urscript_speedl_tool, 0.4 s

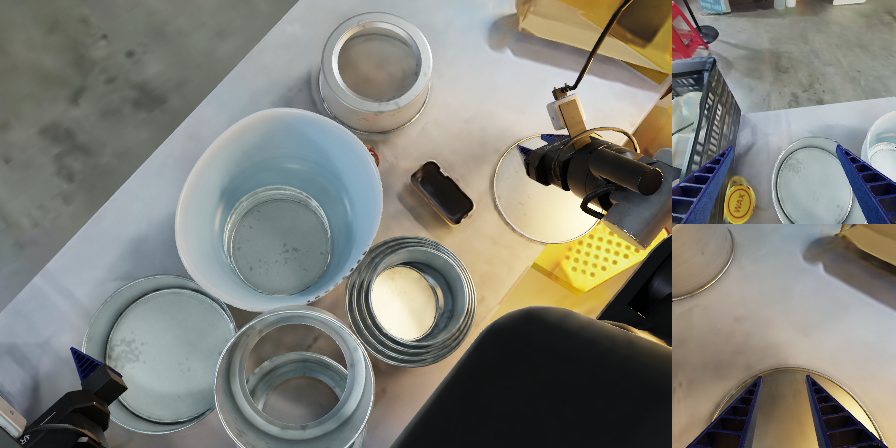R 321 1050 386, -32 74 59, 91 6 42, 44. L -333 779 -1, -54 57 62, 74 -3 67, 103. Camera 1087, 0 97 23, 100 0 0

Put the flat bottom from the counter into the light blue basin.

speedl(in_tool([-0.100, 0.017, -0.098, 0.16, 0.06, 1.09]), a=5) # right
rq_move(145) # right
speedl(in_tool([0.000, 0.000, 0.000, 0.00, 0.00, 0.00]), a=5) # left
rq_move(0) # left
